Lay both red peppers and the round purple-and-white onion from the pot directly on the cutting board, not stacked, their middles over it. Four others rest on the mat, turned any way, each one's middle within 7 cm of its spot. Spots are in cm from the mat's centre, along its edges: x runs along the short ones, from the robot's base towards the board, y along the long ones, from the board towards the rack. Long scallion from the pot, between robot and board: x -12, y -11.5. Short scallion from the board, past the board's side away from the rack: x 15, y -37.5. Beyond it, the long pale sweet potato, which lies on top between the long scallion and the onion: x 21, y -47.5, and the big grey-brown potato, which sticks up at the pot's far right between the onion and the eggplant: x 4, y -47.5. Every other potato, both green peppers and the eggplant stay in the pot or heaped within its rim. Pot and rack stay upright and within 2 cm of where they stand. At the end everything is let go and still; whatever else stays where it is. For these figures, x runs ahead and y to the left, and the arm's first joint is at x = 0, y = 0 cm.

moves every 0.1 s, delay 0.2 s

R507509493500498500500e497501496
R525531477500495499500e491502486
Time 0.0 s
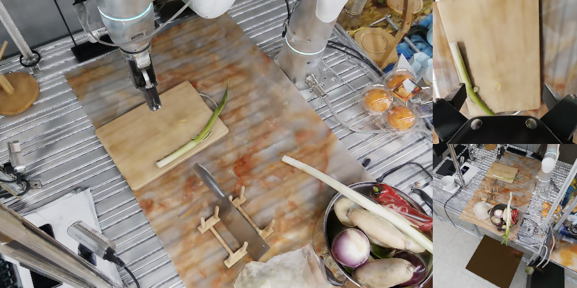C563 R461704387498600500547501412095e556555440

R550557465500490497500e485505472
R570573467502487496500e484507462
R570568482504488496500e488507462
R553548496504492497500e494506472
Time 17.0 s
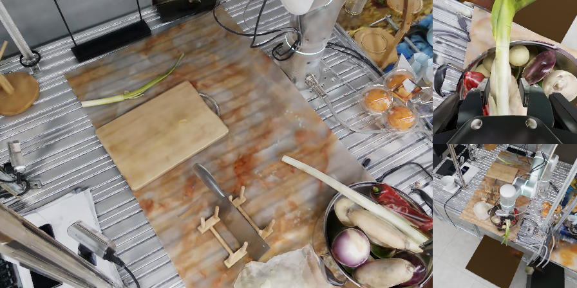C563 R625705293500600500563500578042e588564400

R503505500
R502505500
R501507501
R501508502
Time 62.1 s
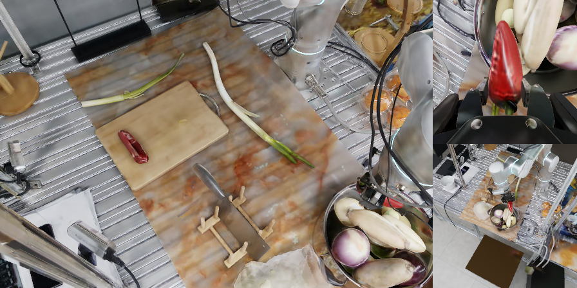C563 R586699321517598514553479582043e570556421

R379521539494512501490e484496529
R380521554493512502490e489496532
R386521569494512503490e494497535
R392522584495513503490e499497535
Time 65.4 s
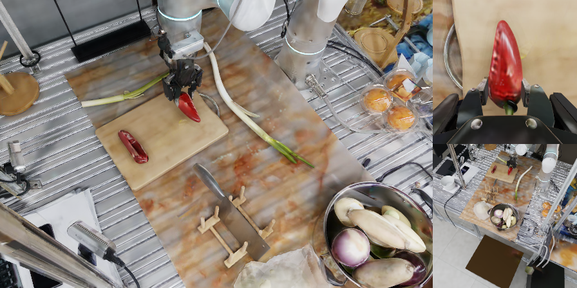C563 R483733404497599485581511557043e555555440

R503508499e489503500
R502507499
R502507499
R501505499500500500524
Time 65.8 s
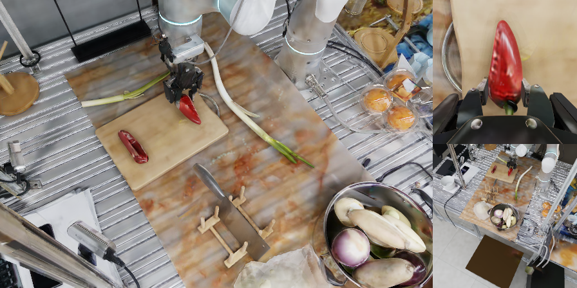C563 R484736404497599485581511557043e551556439

R501503500500500500524
R501501500500500499524
R502501500500500499520
R500500500500500500507
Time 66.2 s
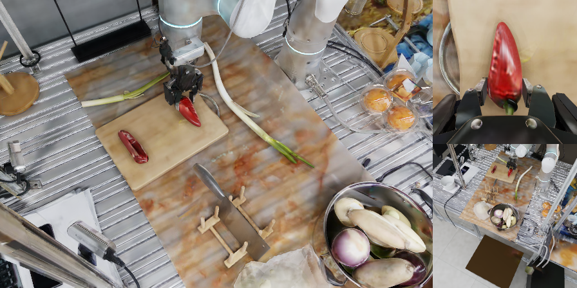C563 R484738404498599485581510557060e550556438

hold
hold
hold
hold
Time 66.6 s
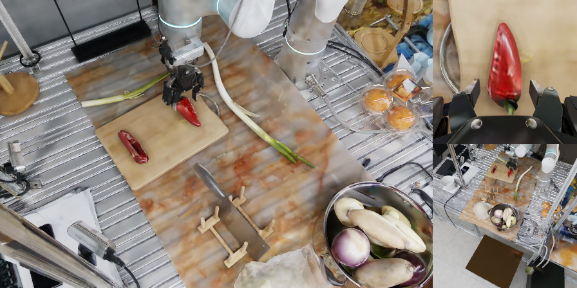C563 R484738404497599485581511557067e550556438

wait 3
R500494500
R500488501
R498484501
R498488501
R498488502500501501528
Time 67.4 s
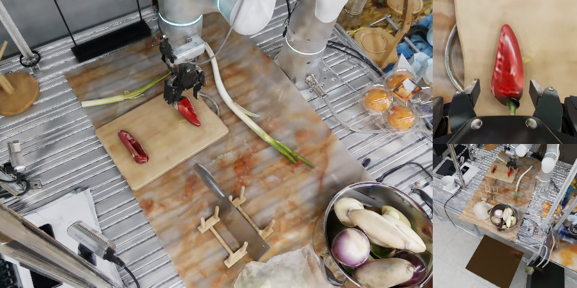C563 R485735404498599486581510558067e554555440

R499486503500501500528
R499484503499500500527
R496487501499500501515
R496487501
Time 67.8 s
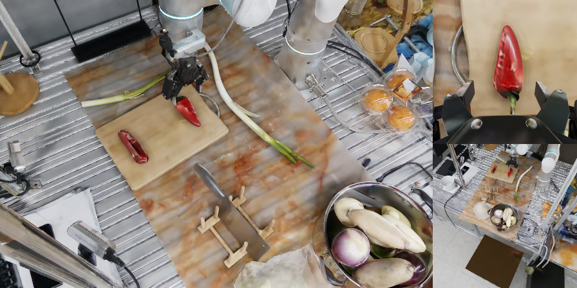C563 R485730405499599486581509558093e559554444

R498486502
R497489501
R496494500
R498498500
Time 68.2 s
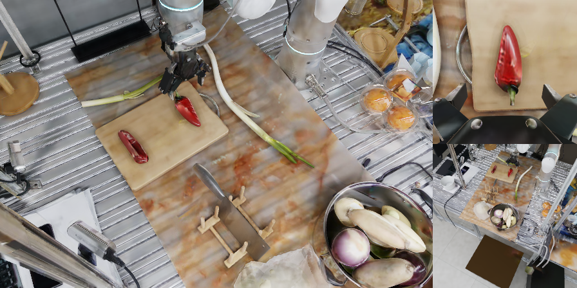C563 R485726406498599485581510558095e564554447

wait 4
R499499496500499500500e499500499
R500498485501494500500e496500497
R502497467501486500500e492501493
R506495448501479500500e489501488
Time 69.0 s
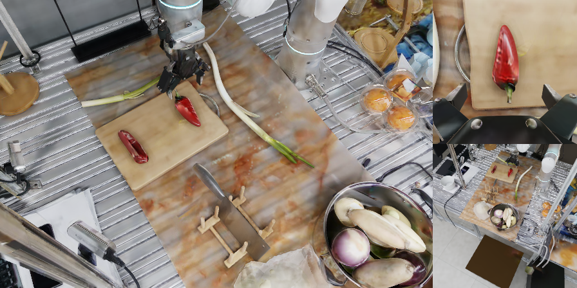C563 R484725404498599486580510560095e564554446

R511493433502473501500e487501483
R517491420502467501500e487502478
R527490411502464501500e488503472
R537489403502461502500e490504467
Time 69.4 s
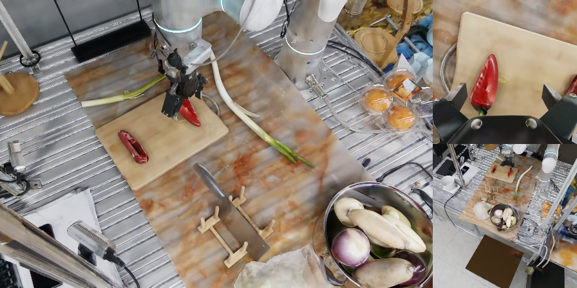C563 R489723382503599489553508585095e561554440

R549488399503458503500e495504464
R563488399503456503500e500505460
R575487401503455503500e506506459
R585486408503456504500e513507459
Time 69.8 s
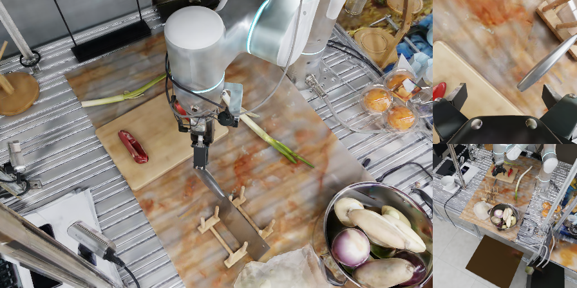C563 R506719345504600496497504600095e559556428

R594485415502457504500e519507461
R601486425502458504500e525508464
R602487437502461504500e528508467
R600487449502464505500e530508472
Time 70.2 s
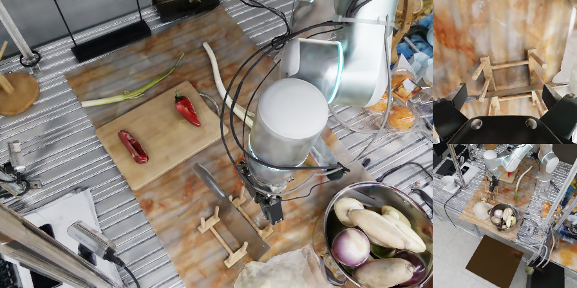C563 R540714314498600502441497580095e564558414

R595488460501467505500e531508477
R587490470501472504500e529507482
R571492481501478503500e525506487
R553494487501483502500e520505491
